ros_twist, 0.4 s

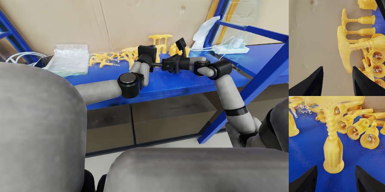R 575 -43 28, 56 80 -23, 82 -57 1, 47. L 536 25 105, 94 -35 7, 7 -1 -100, 36. Base. Camera 64 62 287, 71 0 -71, 0 -100 0

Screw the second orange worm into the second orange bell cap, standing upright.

right_twist: {linear: {x: -0.024, y: -0.025, z: 0.001}, angular: {x: 0.00, y: 0.04, z: 0.02}}
right_gripper: {position: 0.049}
left_twist: {linear: {x: 0.000, y: 0.001, z: 0.000}, angular: {x: 0.00, y: 0.00, z: 0.01}}
left_gripper: {position: 0.037}
cmd_vel: {linear: {x: 0.000, y: 0.000}, angular: {z: 0.000}}
